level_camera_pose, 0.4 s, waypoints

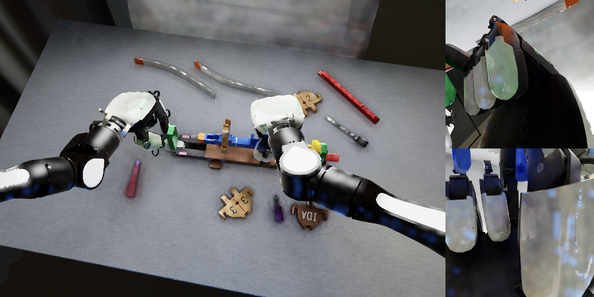R 81 683 309, -48 88 6, -13 0 -99, 15, tips 39 93 67, 42 55 74, 24 77 -1, 40 74 -13, 55 71 -26. L -125 717 349, 73 69 -1, 5 -3 100, 0, tips 22 -82 78, 23 -60 82, 15 -74 13, 32 -73 3, 49 -72 -7. Camera 750, 0 92 40, 100 0 0
R520671327452588506487500401015t500500500i500500500m500500500r500500500l500500500 L469679337573569499505497600000t500500500i500500500m500500500r500500500l500500500

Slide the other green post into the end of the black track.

R520670327450587507487500401000 L473679337573568498505497600000
